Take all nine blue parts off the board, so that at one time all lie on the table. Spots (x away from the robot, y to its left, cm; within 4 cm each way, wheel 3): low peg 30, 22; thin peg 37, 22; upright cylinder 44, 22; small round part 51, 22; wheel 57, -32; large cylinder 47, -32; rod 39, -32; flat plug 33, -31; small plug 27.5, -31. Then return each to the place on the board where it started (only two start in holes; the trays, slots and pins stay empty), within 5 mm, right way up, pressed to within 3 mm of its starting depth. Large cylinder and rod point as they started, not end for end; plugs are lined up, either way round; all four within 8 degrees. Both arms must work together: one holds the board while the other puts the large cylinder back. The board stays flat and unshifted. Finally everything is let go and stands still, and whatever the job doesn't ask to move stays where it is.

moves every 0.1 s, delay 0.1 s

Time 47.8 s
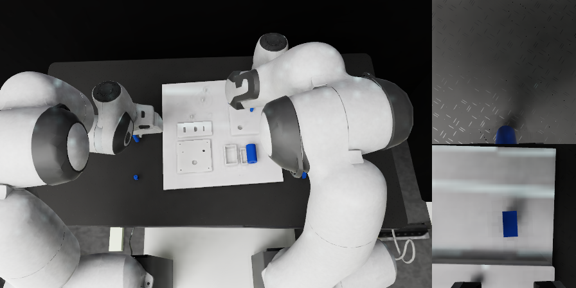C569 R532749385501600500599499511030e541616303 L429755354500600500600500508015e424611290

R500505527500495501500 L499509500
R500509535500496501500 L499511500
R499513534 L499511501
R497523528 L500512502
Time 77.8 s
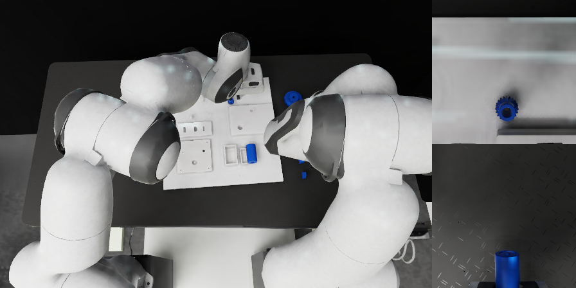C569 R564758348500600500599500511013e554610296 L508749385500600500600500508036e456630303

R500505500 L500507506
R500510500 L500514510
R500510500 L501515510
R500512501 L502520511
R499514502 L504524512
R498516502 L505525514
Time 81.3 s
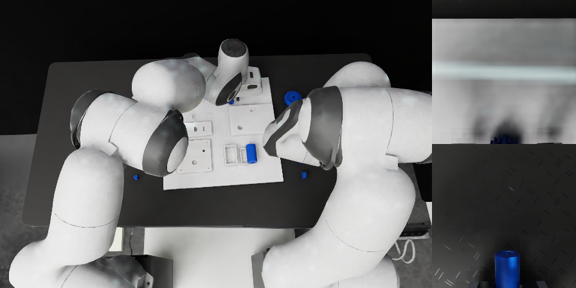C569 R564764349500600500599500511013e555614301 L508760389500600500600500507036e458639309

R499498499 L499500498
R499498499
R499498499
R499498499
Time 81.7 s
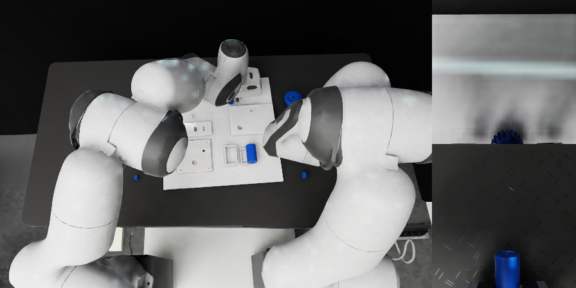C569 R564764349500600500599500511013e555614301 L508760389500600500600500507036e458639308

R499498499
R499498499500500500519 L500500500500500500463
R500498499500500500519 L500500500500500500463
R500499499500500500519 L500500500500500500477
L500500500500500500486
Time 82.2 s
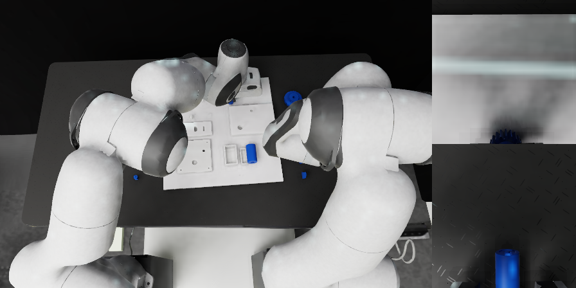C569 R564763348500600500599500511033e555614301 L508760389500600500600500507014e458639308

L500500500500500500486
L500500500500500500486
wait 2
R500497501 L500494500
R500494501 L500488500
R500487501 L497474500
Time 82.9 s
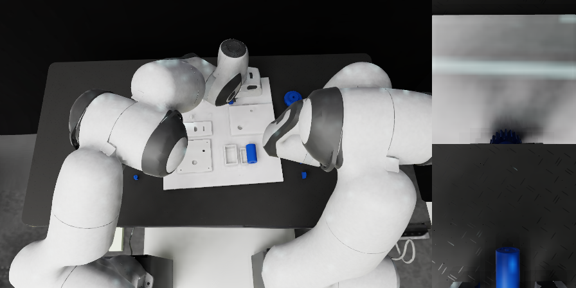C569 R564763348500600500599500511032e555613300 L508760389500600500600500507014e458638308

R500480500 L494463498
R495473498500501501500 L477457494
R491468495500501502500 L459455490
R481469491500501503516 L439464486
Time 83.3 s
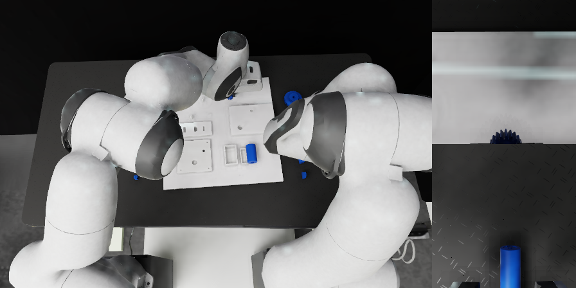C569 R563757349499600499599502511032e555610295 L505749389499600501600501508014e454631305

R473472488500502504516 L425473483
R465479485500502505509 L420485481
R462485484500502505500 L421492480
R462491484500502505500 L424497480
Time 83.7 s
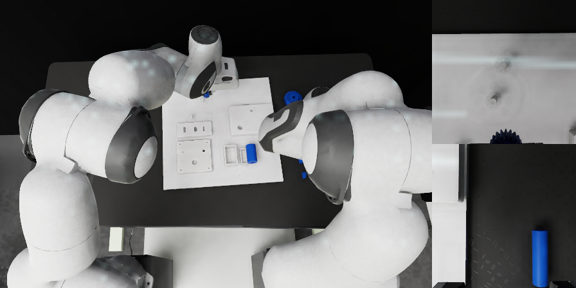C569 R554750345493600499599507510048e553605286 L481743384497600499600503508014e445621299

R464494484500501504500 L427498480500500497490
R465496485500501504500 L428498482501500497490
R466497485500501504500 L429497483501500497490
R466497486501501504500 L429499484501500496490
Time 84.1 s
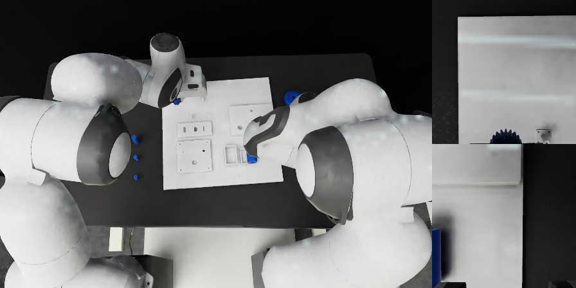C569 R543749340489599498599511509048e550603283 L460743379497600498600503508014e437615295

R466497487501501504500 L429502485502501496490
R467497488501501504500 L434510487502501497490
R469497489501501504500 L439517489502500497490
R475497492502501504500 L458525493502500497490
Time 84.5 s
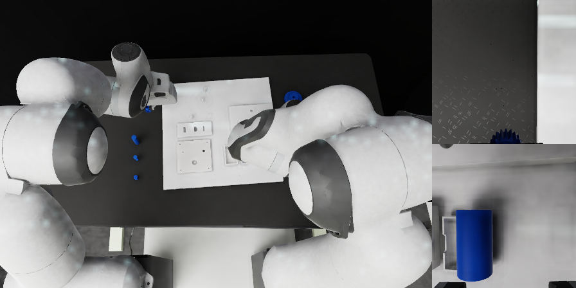C569 R532749335483599497598517507048e547602281 L437745373498600498600502508014e430612292

R480498494502501504500 L473531497502500497490
R487498497502501502500 L490531503502501497490
R493498499 L500530507502501498490
R498499501 L504524510502501498490
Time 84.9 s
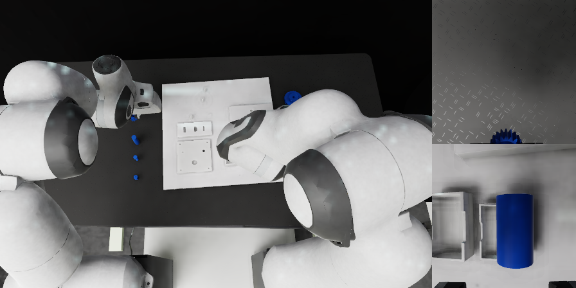C569 R524748331479598497597521507048e545602279 L427752368498600498600502508014e426613294

R501499502 L504517511
R502499503 L504511512
R503499503 L503507513
R503499503 L503506513
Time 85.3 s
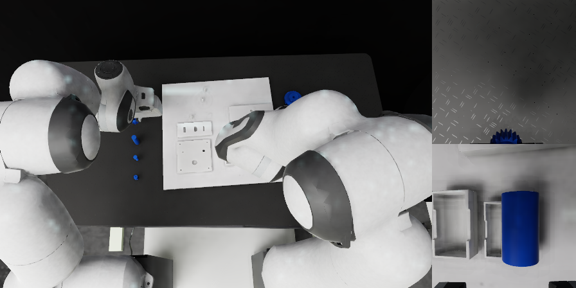C569 R524748331479598497597521507048e545602279 L427754368499600498600502508014e426615296

R502499503 L503506512
R501499502 L503507509
L502506506
L501503503
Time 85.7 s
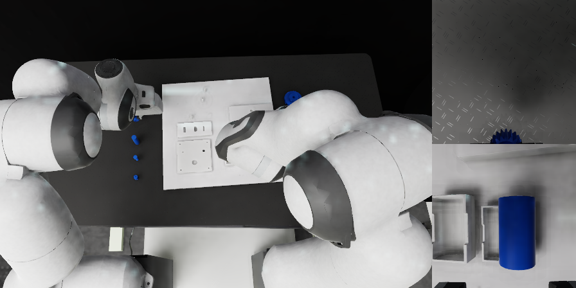C569 R524748332479598498598521507048e545602279 L428756371500600500600500507014e426616297

L500500500
L500498499
L500497498
L500497498
